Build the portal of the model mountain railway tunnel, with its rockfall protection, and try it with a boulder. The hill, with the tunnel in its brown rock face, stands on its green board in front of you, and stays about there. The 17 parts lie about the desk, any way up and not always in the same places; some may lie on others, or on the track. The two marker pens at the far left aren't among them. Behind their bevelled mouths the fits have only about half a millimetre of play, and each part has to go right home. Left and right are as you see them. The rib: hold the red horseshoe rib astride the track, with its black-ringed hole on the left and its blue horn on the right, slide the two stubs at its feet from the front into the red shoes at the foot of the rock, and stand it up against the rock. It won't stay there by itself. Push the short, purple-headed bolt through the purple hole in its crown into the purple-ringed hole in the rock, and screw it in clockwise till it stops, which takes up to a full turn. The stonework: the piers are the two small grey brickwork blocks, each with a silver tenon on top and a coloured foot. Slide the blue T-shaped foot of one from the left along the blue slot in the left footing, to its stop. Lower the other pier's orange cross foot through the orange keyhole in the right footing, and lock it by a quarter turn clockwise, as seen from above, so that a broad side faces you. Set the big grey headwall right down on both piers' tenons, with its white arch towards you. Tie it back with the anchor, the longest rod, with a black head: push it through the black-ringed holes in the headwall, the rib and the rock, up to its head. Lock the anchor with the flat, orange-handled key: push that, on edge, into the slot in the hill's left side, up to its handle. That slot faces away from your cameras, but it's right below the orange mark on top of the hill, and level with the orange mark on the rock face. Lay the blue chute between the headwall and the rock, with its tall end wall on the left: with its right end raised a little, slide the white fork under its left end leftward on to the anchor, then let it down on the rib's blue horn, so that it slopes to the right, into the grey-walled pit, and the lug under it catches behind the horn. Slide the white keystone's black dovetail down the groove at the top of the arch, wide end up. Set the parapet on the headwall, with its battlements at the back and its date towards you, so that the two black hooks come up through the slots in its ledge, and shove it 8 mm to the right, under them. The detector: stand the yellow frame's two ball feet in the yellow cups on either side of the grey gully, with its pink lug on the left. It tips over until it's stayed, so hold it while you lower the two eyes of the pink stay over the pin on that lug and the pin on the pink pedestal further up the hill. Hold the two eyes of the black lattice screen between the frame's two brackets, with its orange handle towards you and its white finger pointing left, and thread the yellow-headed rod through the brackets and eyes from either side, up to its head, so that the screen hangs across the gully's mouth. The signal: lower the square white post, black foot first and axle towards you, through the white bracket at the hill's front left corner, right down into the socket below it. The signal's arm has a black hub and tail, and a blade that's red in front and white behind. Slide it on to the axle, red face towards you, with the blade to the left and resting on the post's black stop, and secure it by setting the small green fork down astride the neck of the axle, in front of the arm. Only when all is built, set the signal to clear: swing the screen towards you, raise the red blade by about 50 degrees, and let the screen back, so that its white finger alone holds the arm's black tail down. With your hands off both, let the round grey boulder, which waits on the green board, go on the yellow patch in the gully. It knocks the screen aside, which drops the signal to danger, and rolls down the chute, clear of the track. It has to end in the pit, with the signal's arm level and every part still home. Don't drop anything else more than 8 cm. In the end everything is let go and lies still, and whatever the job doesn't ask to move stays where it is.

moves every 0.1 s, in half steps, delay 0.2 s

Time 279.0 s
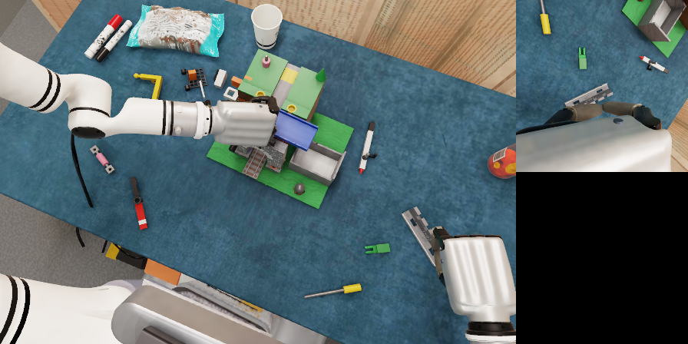C572 R574644264495593537487463592000e589573214 L500656331522571566594503466008e415569311

L498508501
hold
hold
hold
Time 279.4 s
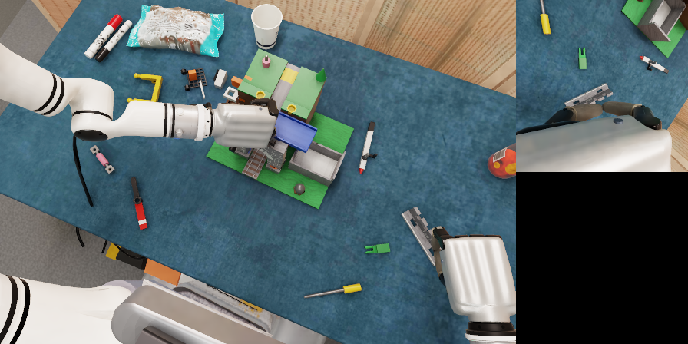C572 R574644264495593537487463592000e589573214 L500657331522571567594503466008e415571310

L495502504
L490504506
L488504509
L491504506
L497500503
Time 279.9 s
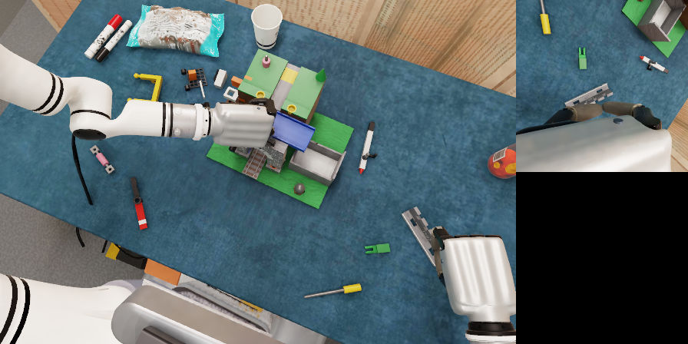C572 R574644264495593537487463592000e589573214 L499658332522572566594503466008e415571310

hold
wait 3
L493500505
L488502507
L484502509
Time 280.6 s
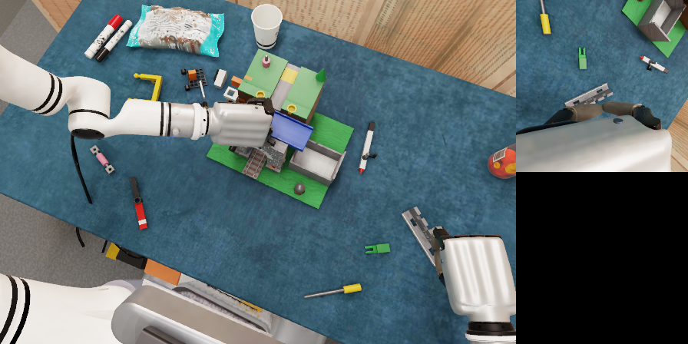C572 R574644264495593537487463592000e589573214 L498658332522572566594503466008e415571310

L488502507
L493502505
L497502503
L497502503
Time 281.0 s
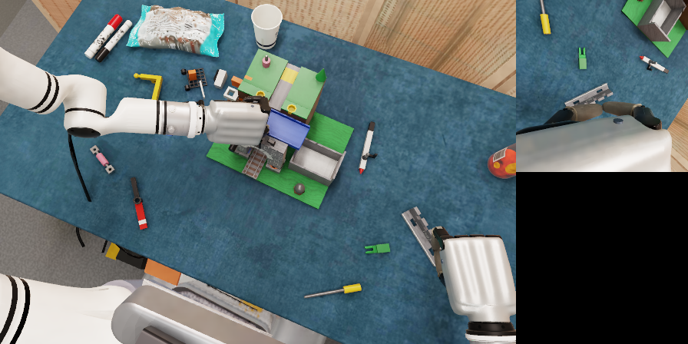C572 R574644264495593537487463592000e589573214 L497658333522572566594503466008e414571310

L497502503
L497502503
L497502503
L497502503
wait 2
L500502500502500506497
L500502500504500511497
L502502499507500519497
L506502498511500522497
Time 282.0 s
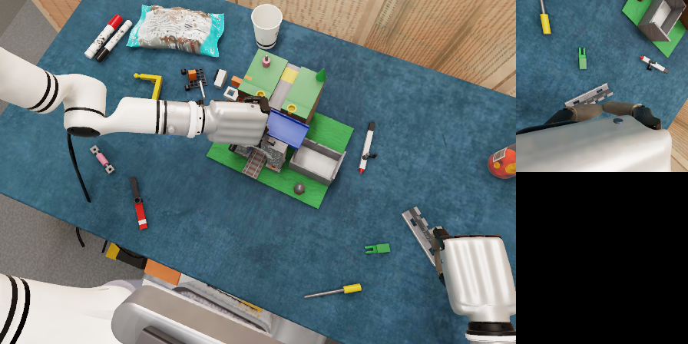C572 R574644264495593537487463592000e589573214 L497658333520571568594507466008e415570310

L504502499505498513497
hold
hold
hold
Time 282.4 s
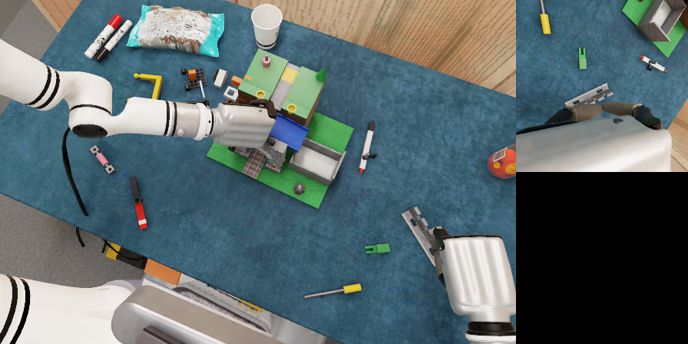C572 R574644264495593537487463592000e589573214 L497658333513569571593516467008e416566311

hold
L500500500500500500518
L500500500500500500518
L500500500500500500510
L502500495
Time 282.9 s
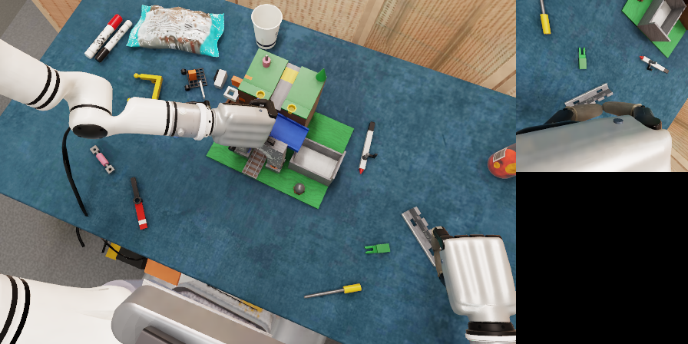C572 R574644264495593537487463592000e589573214 L497658333512569571593517468013e416566311

L502498495
L503498497
hold
L504478494
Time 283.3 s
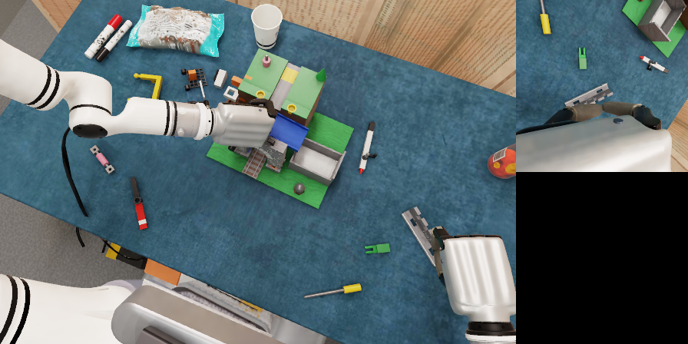C572 R574644264495593537487463592000e589573214 L497658333512570571593517467014e415565311

L507456491
L505440502493490499500
L499438513484478498500
L487454533476466494500
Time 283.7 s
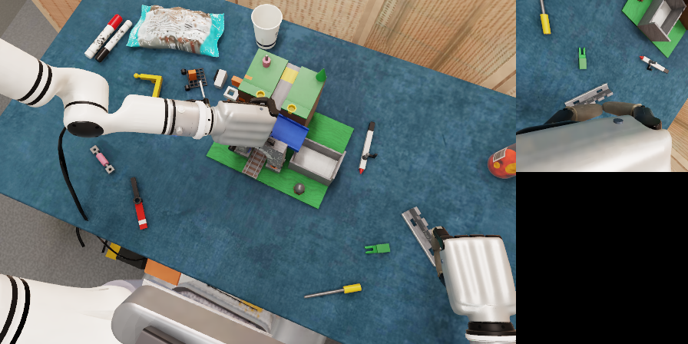C572 R574644264495593537487463592000e589573214 L498652332511571569594516469014e414561311

L479472545469458493500
L471492550468454491500
L470502553468454489500
L468514554468454489500
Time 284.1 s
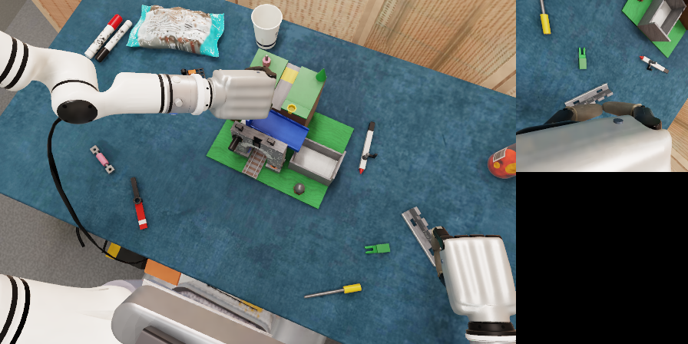C572 R574644264495593537487463592000e589573214 L494645340498584555600507494014e412554310

L468516556471456488500
L468524549470456484500
L469528547470456484500
L471534546471456481500
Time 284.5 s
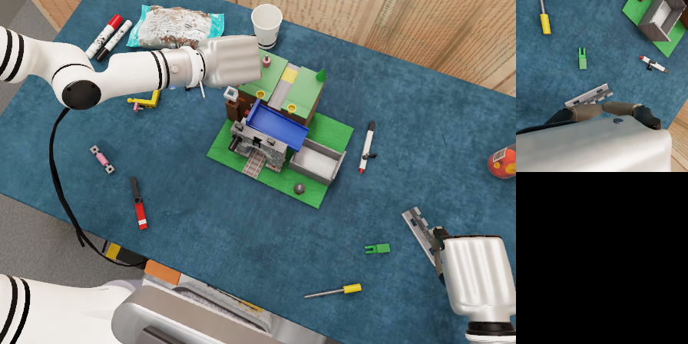C572 R574644264495593537487463592000e589573214 L487648351492594532597499526014e409557309

L471536546470456480500
L470544544470456480500
L474544543472458479500
L476552538473456476500
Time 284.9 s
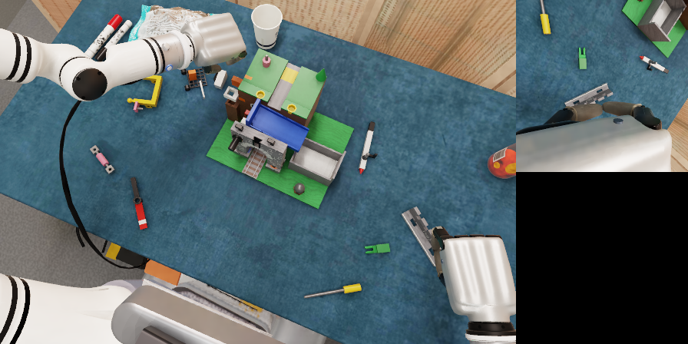C572 R574644264495593537487463592000e589573214 L481655362499599510582495556014e408564309

L476556538475456475500
L481566533475456475500
L484574530475456475500
L496578517478464477500
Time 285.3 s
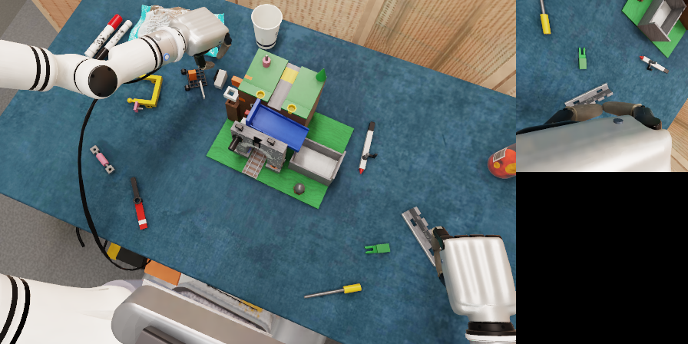C572 R574644264495593537487463592000e589573214 L475665371516599495559495580014e408576308

L505578507484472481500
L509548496492486490500
L507518491
hold
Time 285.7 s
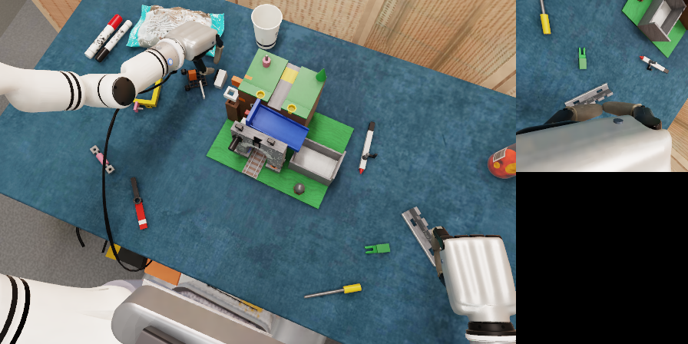C572 R574644264495593537487463592000e589573214 L474679374530595488541498591014e412588305

hold
hold
L502500499500500500537
L502500499500500500537
L502500499500500500519
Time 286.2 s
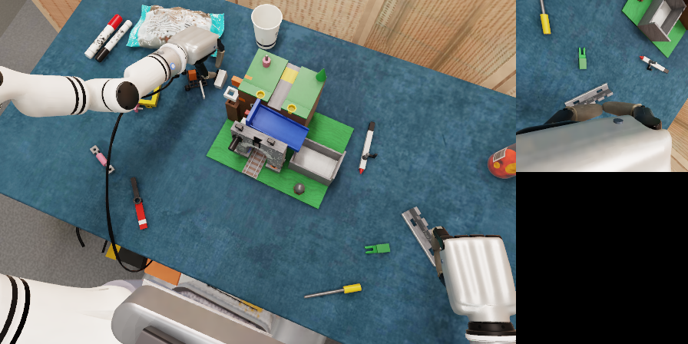C572 R574644264495593537487463592000e589573214 L475679374530595488541498591031e412590304

L502500499500500500505
hold
hold
hold
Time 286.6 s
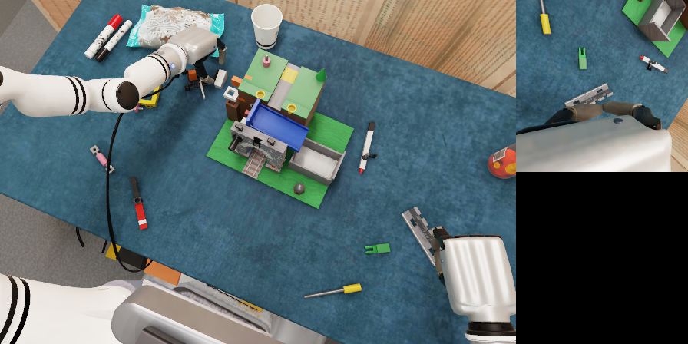C572 R574644264495593537487463592000e589573214 L475679374530595488541498591047e413590304

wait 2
L504512499
L507522497
L510524494
L509518494
L506514498
L506514498
